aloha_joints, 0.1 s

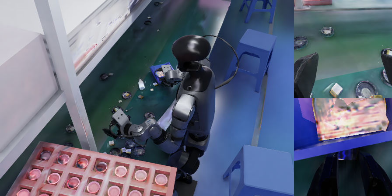R joints -52 -68 99 -40 112 -62 -86, 197 -246 12, 31 -47 -83, -83 -55 0, 25. L joints -16 15 34 -50 14 76 -57, 297 215 132, 92 -25 -32, -23 -97 8, 80. Camera -136 872 1047, 26 -66 -70, -93 -37 0
[-0.273, 0.263, 0.591, -0.868, 0.246, 1.320, -0.993, 1.00, -0.915, -1.191, 1.721, -0.700, 1.949, -1.084, -1.495, 0.31]

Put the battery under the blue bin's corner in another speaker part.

[-0.273, 0.263, 0.591, -0.868, 0.246, 1.320, -0.993, 1.00, -0.916, -1.191, 1.727, -0.713, 1.940, -1.081, -1.506, 0.00]
